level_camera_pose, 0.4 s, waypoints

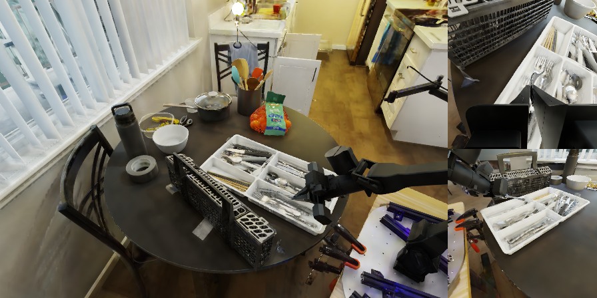R 220 613 472, -71 67 22, 13 -18 97, 1. Camera 721, -2 65 76, 100 2 0
R555653368429567522513482597001

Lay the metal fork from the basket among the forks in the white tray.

R556659368429567522513482598000
